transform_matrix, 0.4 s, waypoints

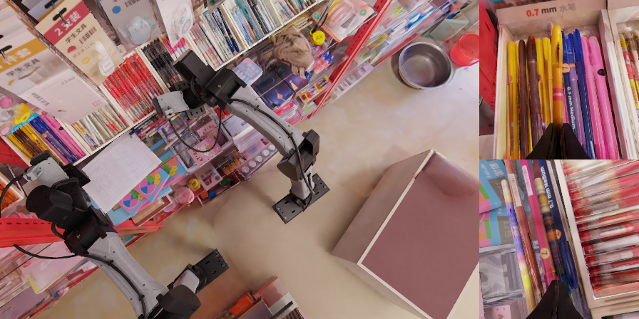R 437 -31 38, 40 57 -72, 91 -19 36, 0. L 465 301 93, 95 4 -32, 0 -99 -12, 6. Camera 62 7 802, 18 -13 -98, -59 -81 0
right matrix: -0.072 0.913 0.402 0.437 0.800 -0.188 0.570 -0.031 0.596 0.362 -0.716 0.038; gripper: 0.000
left matrix: 0.325 0.001 0.946 0.465 -0.116 -0.992 0.041 0.301 0.938 -0.123 -0.323 0.093; gripper: 0.006

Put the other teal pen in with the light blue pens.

right matrix: -0.069 0.933 0.353 0.428 0.793 -0.163 0.587 -0.025 0.605 0.321 -0.729 0.031
left matrix: 0.264 0.064 0.962 0.518 -0.093 -0.991 0.091 0.336 0.960 -0.114 -0.255 0.108; gripper: 0.000
